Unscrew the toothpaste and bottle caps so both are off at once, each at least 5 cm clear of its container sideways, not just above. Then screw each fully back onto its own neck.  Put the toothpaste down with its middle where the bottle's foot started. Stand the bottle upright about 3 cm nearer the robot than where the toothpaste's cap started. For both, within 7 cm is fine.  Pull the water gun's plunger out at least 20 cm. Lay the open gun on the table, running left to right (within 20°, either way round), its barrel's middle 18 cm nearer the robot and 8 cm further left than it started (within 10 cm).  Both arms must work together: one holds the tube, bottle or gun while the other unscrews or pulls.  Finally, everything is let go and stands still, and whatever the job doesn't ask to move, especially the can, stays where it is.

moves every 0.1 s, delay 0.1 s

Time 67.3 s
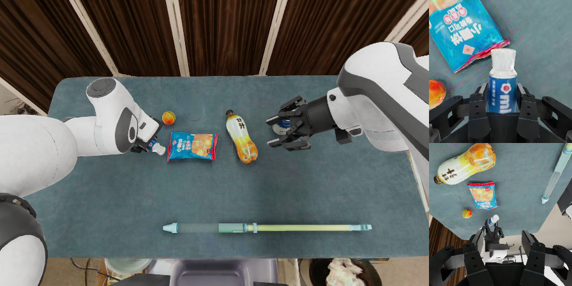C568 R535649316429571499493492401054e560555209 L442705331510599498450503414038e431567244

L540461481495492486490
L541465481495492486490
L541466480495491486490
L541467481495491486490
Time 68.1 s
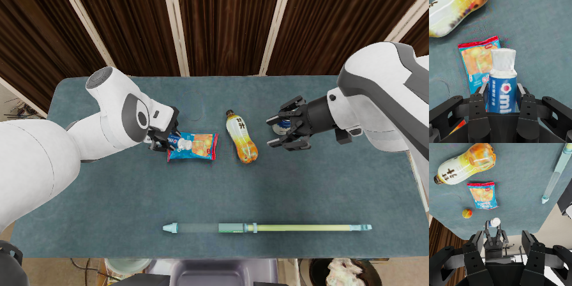C568 R535649316429571499493492401054e560555209 L468690326535593494468506406038e434562235

L543469478495491487490
L544470478496491487490
L544471478496491487490
L545472478496491487490
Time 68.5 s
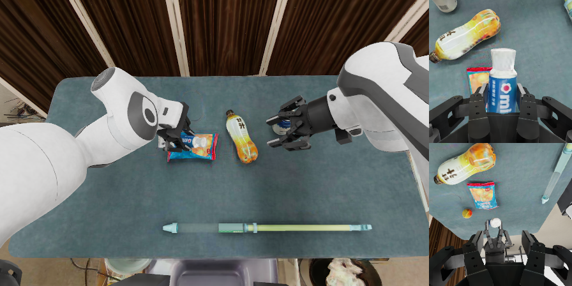C568 R535649316429571499493492401054e560555209 L481685324547588494478506403038e435561233

L545472478496491487490
L545473479496491487490
L544474479496491487490
L530478482498494490490
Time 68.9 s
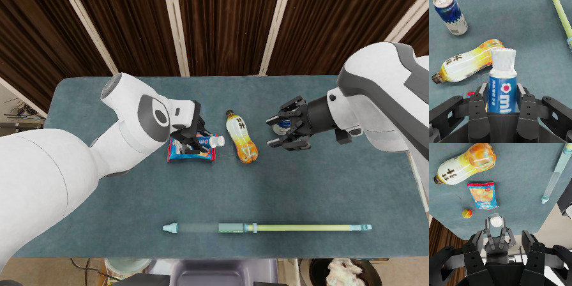C568 R535650316429571499493492401054e560555209 L495680321557582496488503401038e437560231

L527480484498494491490
L524482486499494492490
L524482487499494492490
L519484488500496494490
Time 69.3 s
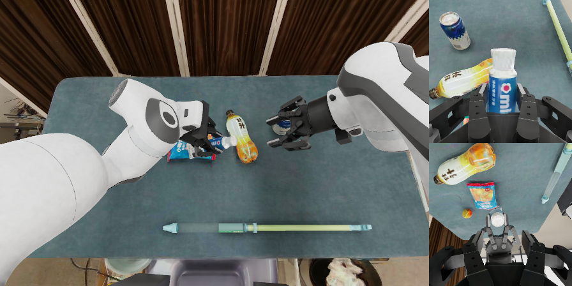C568 R535650316429571499493492401054e560555209 L504677319564576497494501400038e439560230

L516485489500496495490
L514486491501496496490
L513486492501496496490
L512486492501497497490
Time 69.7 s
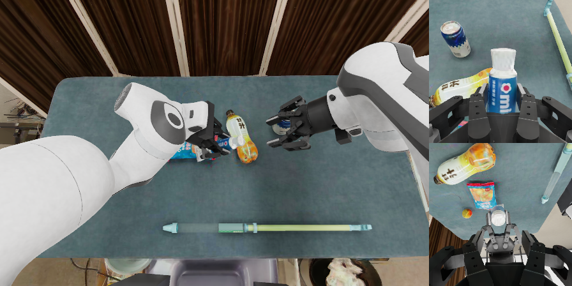C568 R535650316429571499493492401054e560555209 L509676318568574497497499400038e439560230

L512487492501497497490
L509487493501497497490
L509487493502497497490
L509486493502498497490
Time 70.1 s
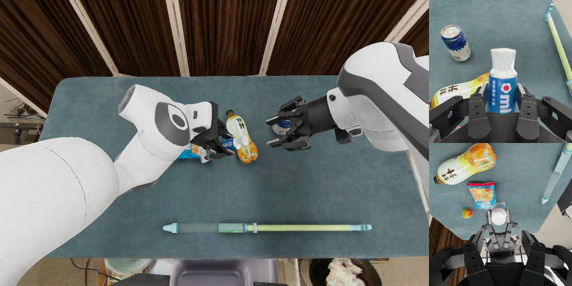C568 R535650316429571499493492401054e560555209 L511675318569572498499498400038e440560229

L508487493502498497490
L506487494502498498490
L504488494502499498490
L503488495
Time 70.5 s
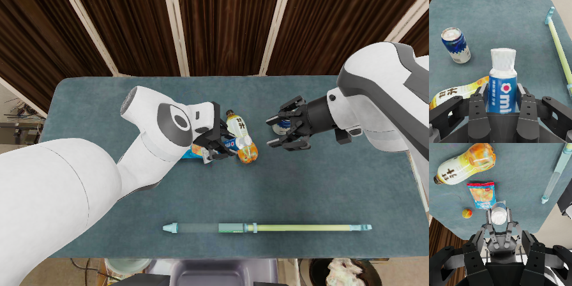C568 R535650316429571499493492401054e560555209 L513675317570572498500498400038e440560229

L502488495
L502488495
L501489495
L500492494
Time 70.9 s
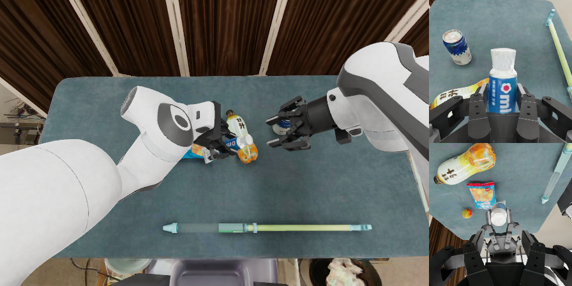C568 R535650316429571499493492401054e560555209 L514673317570571499501498400038e440559228

L498496495
L497499497
L497501499
L498502501
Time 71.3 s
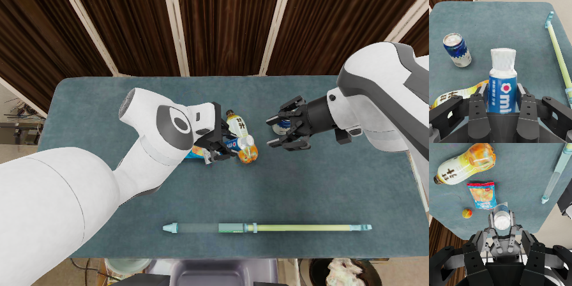C568 R535650316429571499493492401054e560555209 L514672316570571500501500400038e440558225

L499501502
hold
L502500501
L503500501
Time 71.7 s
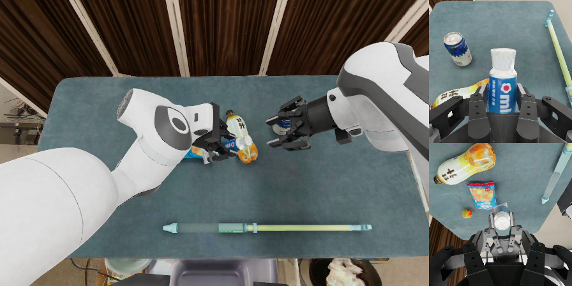C568 R535650316429571499493492401054e560555209 L513672316570571501501500400038e440558225

L503500501
L502500501
L502500501
L501500502
L501500502
L501500502
L501500502
L501501502
L501501502
hold
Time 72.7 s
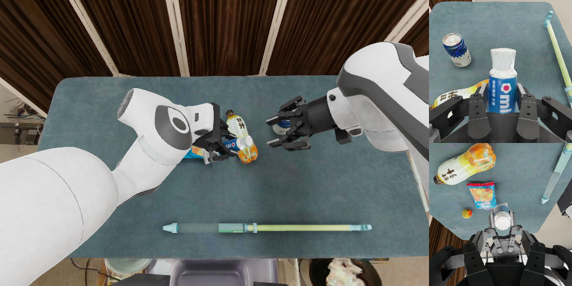C568 R535650316429571499493492401054e560555209 L514672316571571500500500400038e440558225

hold
hold
hold
hold
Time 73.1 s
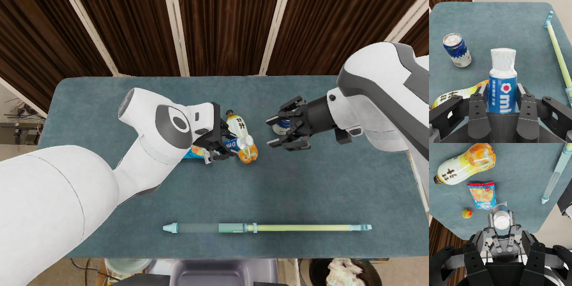C568 R535650316429571499493492401054e560555209 L514672316571571500500500400038e440558226

hold
R493509500
R487518500500501499500
R480525500
R475529498500501499500
R472530498
R471528498
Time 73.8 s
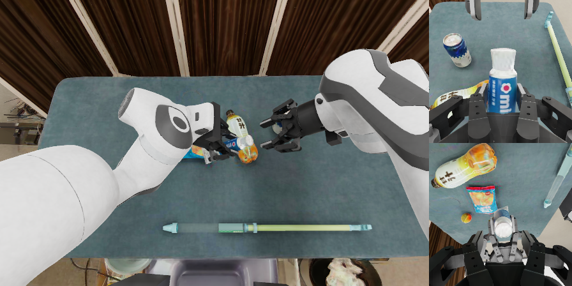C568 R531656317432573499494492400054e559556211 L514672316571571500500500400038e440558226

R476522498501501502500
R481517498501502503500
R488509499501502503500
R493504499501502503500
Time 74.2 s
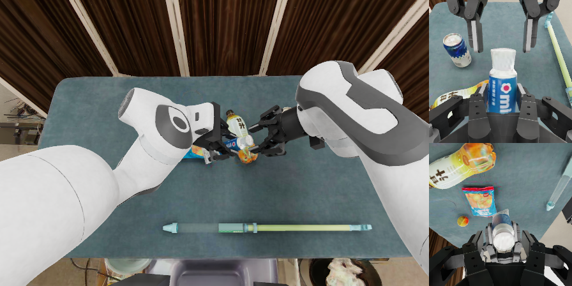C568 R525663316432573498494492400054e558556214 L514672316571571500500500400038e440558226

R495501499501502503500
R495500499501502503500
R495500499501502503500
R496500498501502503500
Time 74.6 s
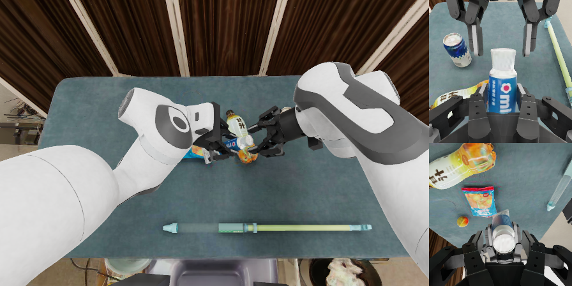C568 R524663317432573499494492400054e557557214 L514672316571571500500500400038e440558226

R497501498501502502460
R498501497501501501460
R500499498500501501460
R501498498500500500460
